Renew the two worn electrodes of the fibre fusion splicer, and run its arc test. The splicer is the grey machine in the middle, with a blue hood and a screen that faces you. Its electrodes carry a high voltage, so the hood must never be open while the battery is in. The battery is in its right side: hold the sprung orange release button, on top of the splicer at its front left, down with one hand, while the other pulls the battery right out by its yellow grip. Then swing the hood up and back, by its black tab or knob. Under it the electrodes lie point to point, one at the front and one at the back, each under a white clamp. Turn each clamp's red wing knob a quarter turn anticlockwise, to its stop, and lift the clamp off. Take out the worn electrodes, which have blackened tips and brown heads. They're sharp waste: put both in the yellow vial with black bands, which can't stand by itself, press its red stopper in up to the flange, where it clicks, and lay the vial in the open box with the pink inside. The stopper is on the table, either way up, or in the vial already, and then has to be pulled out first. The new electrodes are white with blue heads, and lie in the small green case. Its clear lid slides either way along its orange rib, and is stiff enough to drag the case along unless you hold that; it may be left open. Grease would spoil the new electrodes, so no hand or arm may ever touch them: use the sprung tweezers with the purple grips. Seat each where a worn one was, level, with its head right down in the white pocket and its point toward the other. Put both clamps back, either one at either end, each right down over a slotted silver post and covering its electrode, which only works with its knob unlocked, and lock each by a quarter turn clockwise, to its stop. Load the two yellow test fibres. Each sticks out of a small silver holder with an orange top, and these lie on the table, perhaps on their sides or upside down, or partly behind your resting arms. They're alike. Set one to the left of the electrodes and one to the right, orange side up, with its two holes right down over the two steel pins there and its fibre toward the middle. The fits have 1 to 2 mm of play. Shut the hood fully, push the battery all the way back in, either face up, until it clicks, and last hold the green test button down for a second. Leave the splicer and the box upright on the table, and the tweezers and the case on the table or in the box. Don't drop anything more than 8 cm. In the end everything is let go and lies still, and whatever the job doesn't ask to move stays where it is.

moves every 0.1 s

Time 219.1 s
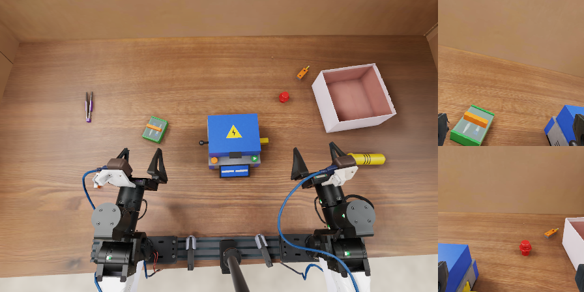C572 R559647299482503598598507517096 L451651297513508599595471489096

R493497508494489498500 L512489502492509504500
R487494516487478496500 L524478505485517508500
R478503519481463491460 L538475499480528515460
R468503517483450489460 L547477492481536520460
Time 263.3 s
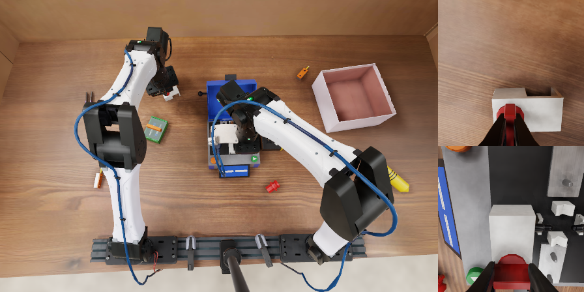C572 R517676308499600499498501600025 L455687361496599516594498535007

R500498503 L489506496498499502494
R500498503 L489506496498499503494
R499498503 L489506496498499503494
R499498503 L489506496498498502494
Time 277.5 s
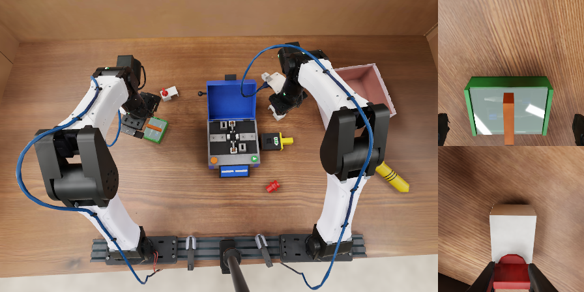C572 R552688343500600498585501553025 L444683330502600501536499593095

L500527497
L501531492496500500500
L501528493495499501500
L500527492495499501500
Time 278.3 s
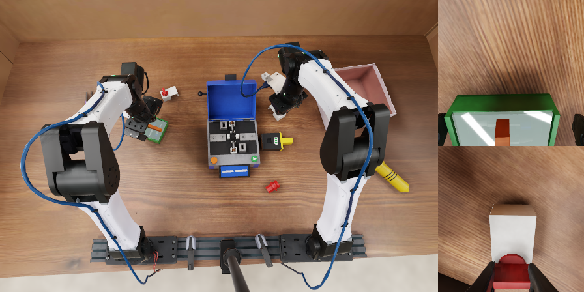C572 R552688343500600498585501553025 L444690330502600502536498593095

L500514493496499501500
L500514493496499501500
L500514493497500501500
L500511494
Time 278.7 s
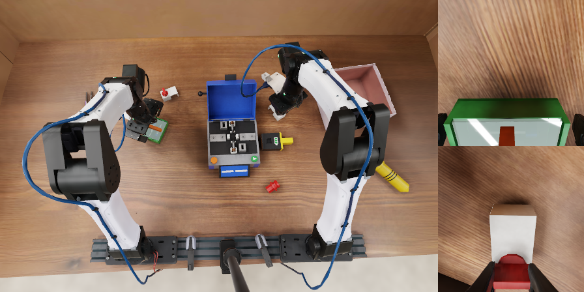C572 R552688343500600498585501553025 L444692329502600500536500593095

L500506496
L500502499
hold
hold
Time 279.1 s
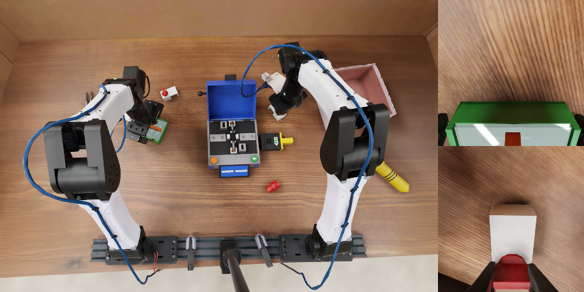C572 R552688343500600498585501553025 L444693328501600499536501593095

hold
hold
hold
hold
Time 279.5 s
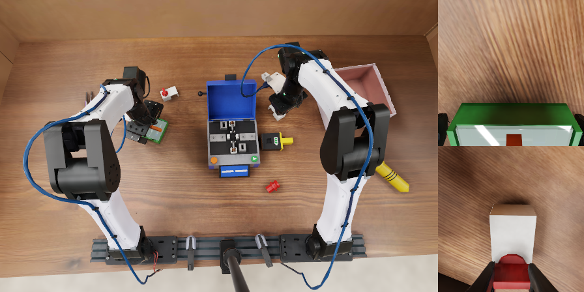C572 R552688343500600498585501553025 L443693328501600499536501593095

R500500500500500500525 L500500500500499500477
R500500500500500500525 L500500500500499500477
R500500500500500500515 L500500500500500500489
L500500500499500500495
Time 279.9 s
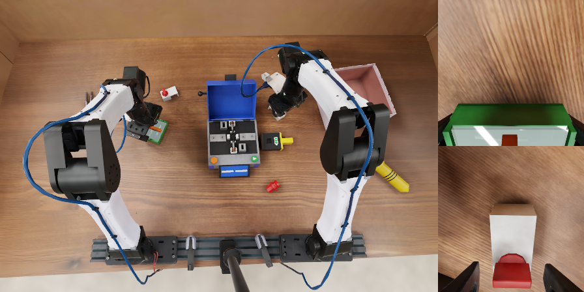C572 R552688343500600498585501553049 L443693328501600499535500594078

L500500500499500500494
L500500500499500500494
R500494503501500501500 L500495504501500500504
R499488507503500501500 L500490508503500500500
R499484509505500501500 L500485511505500500500
R499479512506500501500 L499480514506500500500
R499479510505500501500 L499476513506500500500
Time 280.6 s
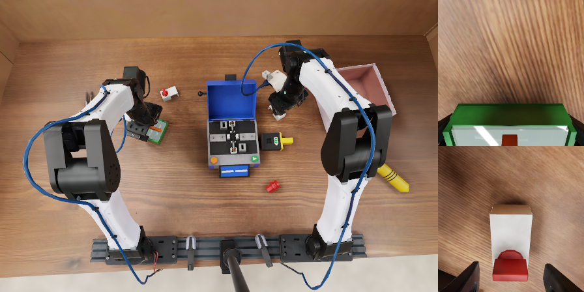C572 R551686344499600501585500553049 L443693328501600499535500594078

R499481509504500501500 L500472513506500500500
R500480505 L500464512506500500500
R500477505 L500457513507500500500
R500467505 L512441511508500500500
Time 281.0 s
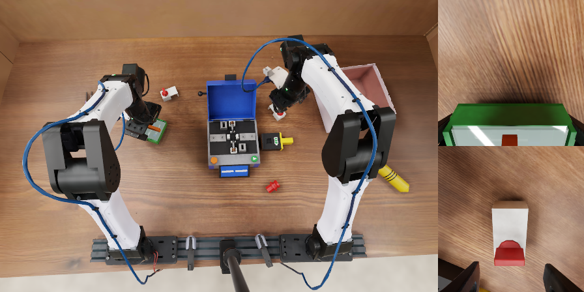C572 R552681344499600501585500553049 L443689327501600495535505594078

R500459506504500501500 L525427508509499500500
R486449500511495506500 L546428504510499500500
R472442494518490511500 L562437501511499499500
R453449478524483520500 L569449493508497498500
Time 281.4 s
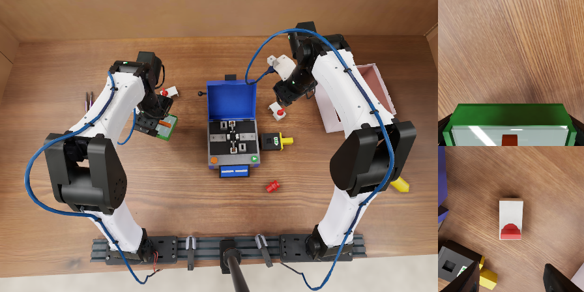C572 R549665344494598516583496556049 L457675324499600495537505593078

R436463467526476525500 L568455488505496498500
R426478456522472529500 L565456489506494498500
R424486452519470531500 L564455490507494497500
R425488451517470533485 L552470493507494497500
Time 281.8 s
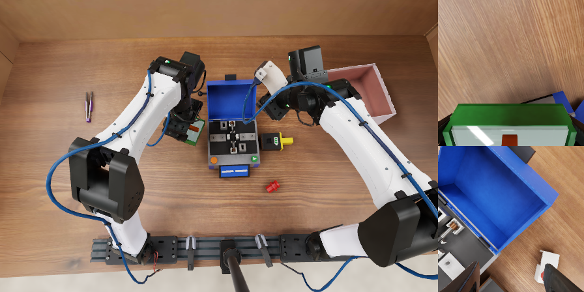C572 R528653335459580544567494574045 L478667318497600494537507593078

R425486450515469535485 L541485495506494496500
R425485448512469536493 L523490499504495497500
R426487447508469537500 L513490501504496497500
R440502452501474530500 L508490502503498497500
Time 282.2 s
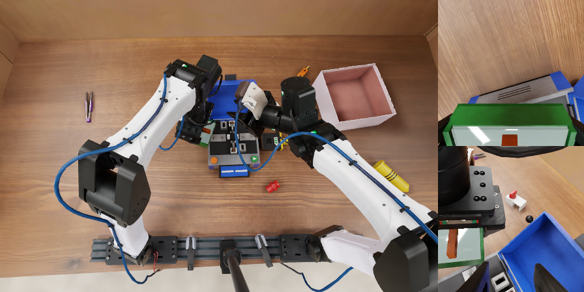C572 R505645324422543544545491589035 L485667316497600496532505594078

R454517457495479523500 L507490502503499497500
R473521471491486513500 L507490502503500497500
R485523481488491505500 L507490502503501497500
R492519490489495501500 L506490502503501497500
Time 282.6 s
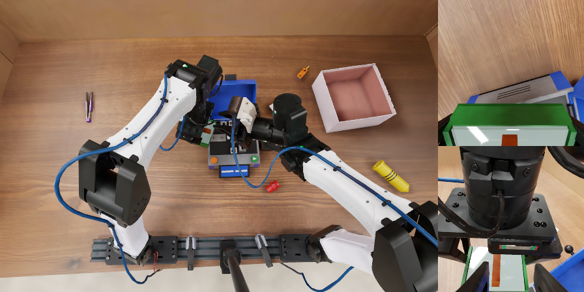C572 R497646316411530534534496594035 L485667316497600496532505595078

R493515493493496500500 L505490503503501497500
R494515495494497500500 L504491503503501497500
R494515495494497499500 L504491503502500497500
R496513496495498499500 L503492501
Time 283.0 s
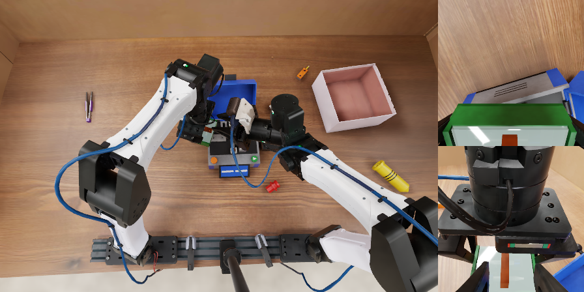C572 R496648316410531531533500595035 L486666317498600497532503595078

R497508497497499499500 L502493500
R499505498 L500496499
R500503499
R500502500
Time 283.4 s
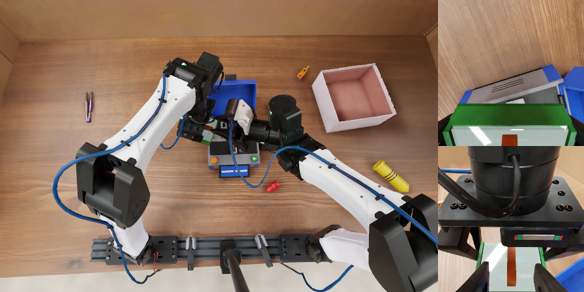C572 R495649315410532530532501595035 L486664317500600498532502595078

hold
hold
hold
hold
R495509503
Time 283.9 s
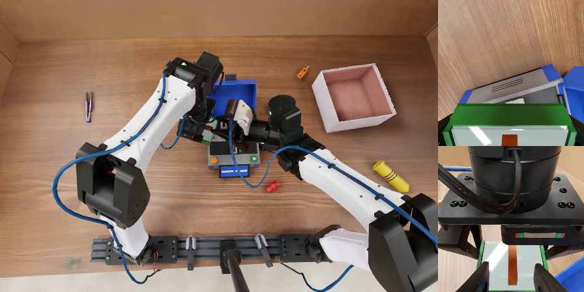C572 R495650315410532529532502595035 L486664317500600499532501595078

R489518505
R488523505
R492523504499501500500
R496515505
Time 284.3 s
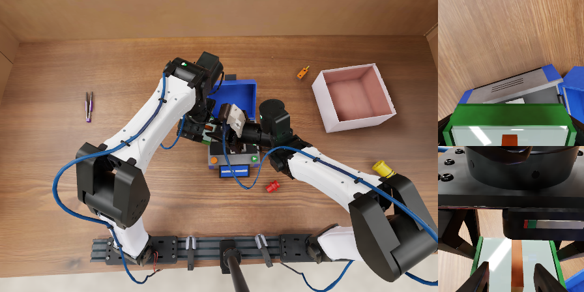C572 R491657315409532528530503595035 L486664317500600499532501595078

R498511505
R499507504
R500505503
R501505502
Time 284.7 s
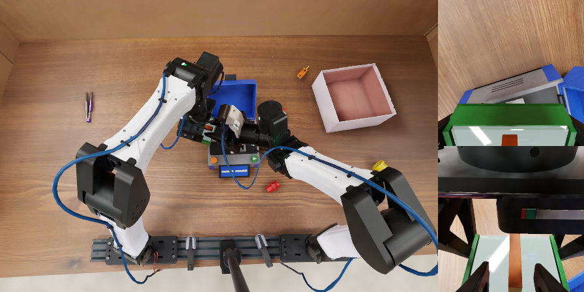C572 R491658316409531528530502595035 L486664317500600499532501595078

R501505502
R501505502
R501505502
R501505502
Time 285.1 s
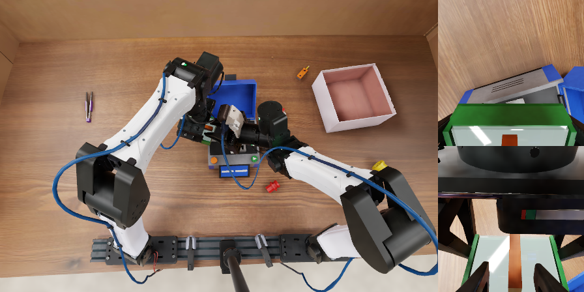C572 R491658316409531528530502595035 L486664317500600499532502595078

R501504502
R501504501
R501504501
R501504501
R501504501
R501504501
R501504501
R501504501
R501503501499500499472
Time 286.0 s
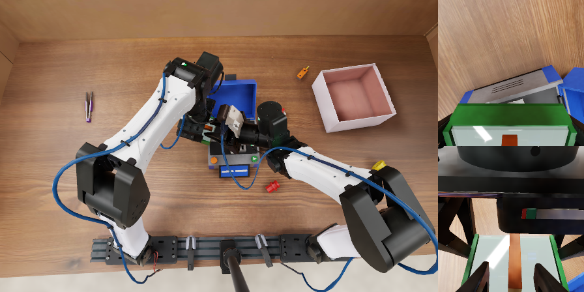C572 R490659316409531528530502595026 L486664317499600499532501595078

R502503501500500499472
R502501501500500499489
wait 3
R508495503501501500500 L496500503500499500500
R515490506503503501500 L491500505500497500500
R520490502503502501500 L492500504
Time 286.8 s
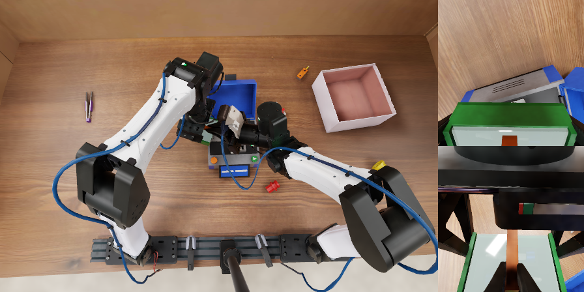C572 R491659316409531529531502595009 L486664317499600498532502595078

R525491500502502501500 L491500504
R528491498502502501500 L490500505
R529491497503502501500 L489500505
R529491497503502501500 L488500505
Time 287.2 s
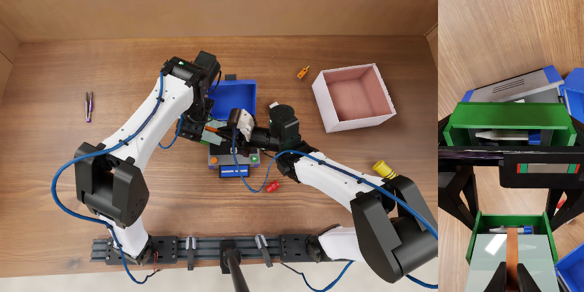C572 R498659314410531529531502595009 L485664317501600497532502595078

R527491498503501501500 L488500505
R522490499503501501500 L489500505
R518489501503501501500 L489500504
R508494499502500501500 L494500502502500502500
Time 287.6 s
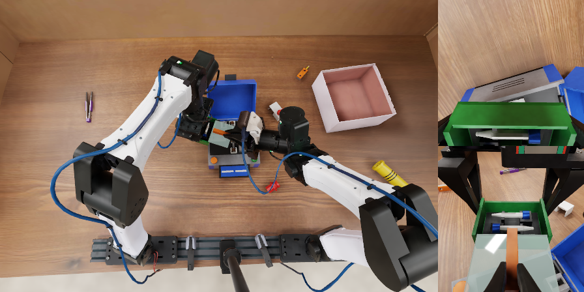C572 R503660312409531529531502595009 L486664317503600497532502595078

R502498496501499500500 L497500501502502503500
R501499497 L495500500502502504500
R502499497 L495500500502501504500
R503498498 L493500501502501504500
R503499498 L493500501502501504500
R503499498 L493500501502501504500
R503499498 L493500501502501504500
R502499498 L493500501502501504500
R502498497 L493500501502501504500
R501499499 L497500500501500502500
R500499501 L500500500500500500500
R500499501500500500521
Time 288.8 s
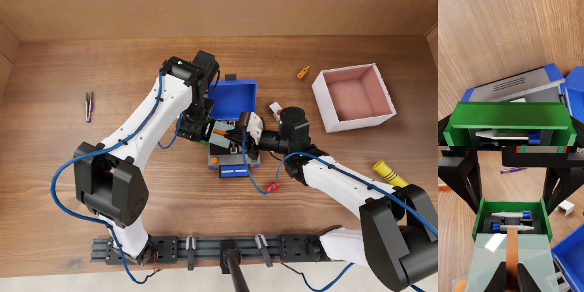C572 R503660312410532529531503595014 L485665317502600497532502595078

R500499501500500500521
R500497501501500500512 L502500500
R500494501 L505499498499500497500
R499493500 L505499498499500497500
R499493500 L505499498499500497500
R502490503502500502500 L504500498499500497500
R505488505503501502500 L504500499499500497500
R506485505504501502500 L504500498
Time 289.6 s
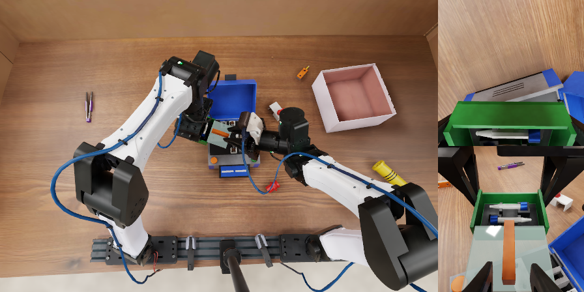C572 R504661313410533530532503595029 L485665318500600498532502595078

R509482505504502502500 L504499498
R511480503505501502500 L503500499
R511480501505501502500
R516476497505500502500 L487495505500497501500
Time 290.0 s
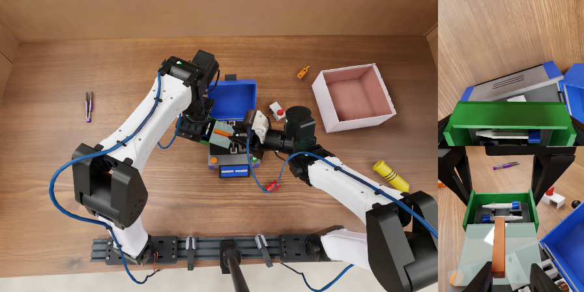C572 R508660313412534532535504593029 L486664317504600497532502595078

R520472493505499502500 L473488510500495502500
R538464497504500498500 L458499516501491503500
R552460501503501493500 L449511522502488503500
R563461519508501489500 L446525522501487504500
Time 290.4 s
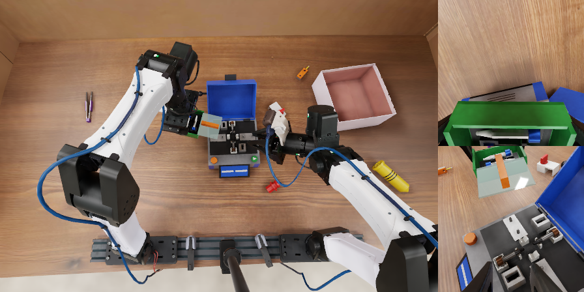C572 R524659310418547531543516589029 L475663323506600499522499598078

R567465534514500487500 L444535516498488505500
R572480531514499485500 L444539513497488506500
R575493524510498483500 L443543513496488506500
R578497510509499481540 L448549510494488506500
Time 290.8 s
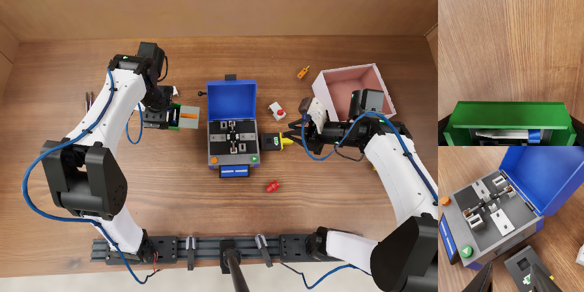C572 R549657314427561532550516585040 L459670330506600505507495600078

R580499502509499478540 L452554507492489506500
R580503490507500477518 L467555501492492506500
R580506483504500476500 L478553497492494506500
R579509475500501475500 L487547493493497505500
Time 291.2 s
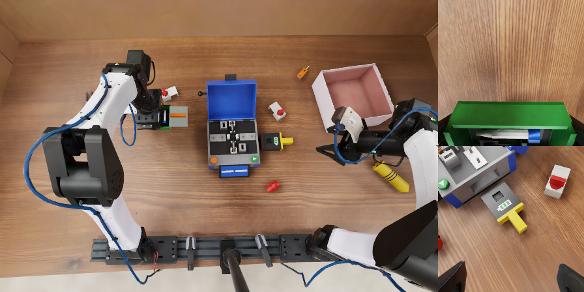C572 R574661306442575532557510581069 L451682334505600504499496600078

R578511470497501474500 L489543491493498505500
R580513468493503473500 L489536490493498505500
R582514468490504473500 L489532491493498505500
R586515473487505473500 L489528491493498504500
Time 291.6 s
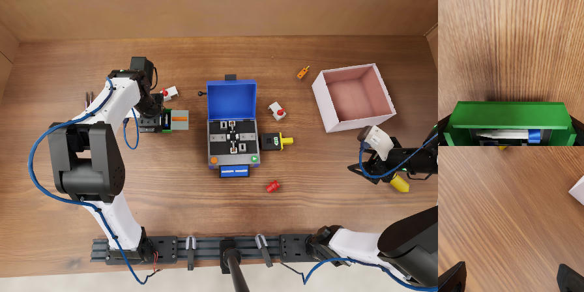C572 R598668294463590525565505576069 L451687334505600504499496600078

R588514477485505474500 L489526491493498504500
R591515482485506475500 L489524491493498505500
R594514484484507476500 L490523491493498505500
R581515487487506480500 L490522491493498504500
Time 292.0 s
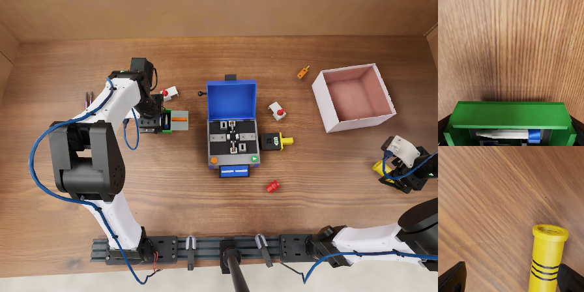C572 R624675286484598508571506570069 L451688333505600504499496600078

R567516490489505483500 L490522492494498504500
R543515495494503488500 L490522492494498504500
R527513500498501491500 L491518492494498504500
R517505503501501494500 L494510495497499503500
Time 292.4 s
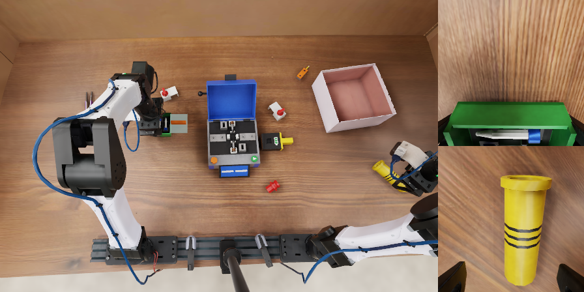C572 R635681283494600500573504568069 L449692332503600500498500600078

R510502502501501497500 L495506497498499503500
R506501502 L495506497498499503500
R506501502 L495506497498499503500
R506500503 L496506497498499503500
R506500503 L496505497498499503500
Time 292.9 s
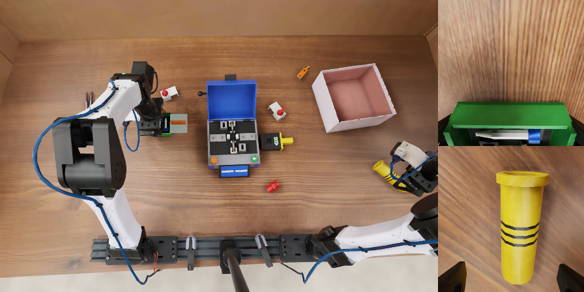C572 R636682283495600500573504568069 L449692332503600500498500600078

R506500502 L496505497498499503500
R504499502 L496505497498500503500
R503498502 L496505497498500502500
R502498503 L496505497
R502498502 L496505497
R502498502 L496504497
R502498502 L497504497
R502498502 L496504497
R502498502 L496504497
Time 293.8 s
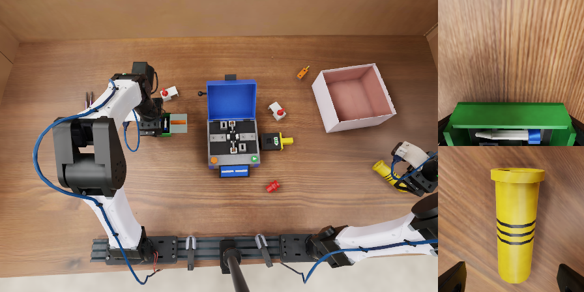C572 R637682283496600500574503568069 L449692332503600500497500600078

R501498502 L497504498
L497504498
L497504498
L497504498
R500511502 L497504498499500502518
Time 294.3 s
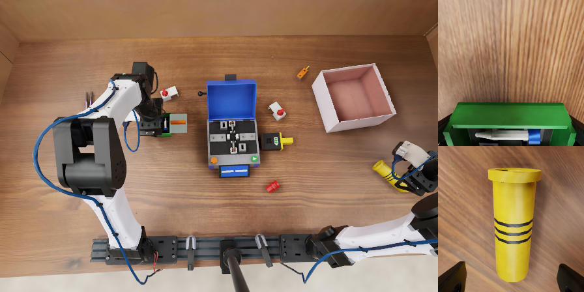C572 R638682284497600501574501568069 L449693332502600499497501600081

R499521503 L497504498499500502518
R495528500499500501500 L500495503501500500511
R488530495497500503500 L502487509505500499500
R487525494496500503500 L503482511506500498500
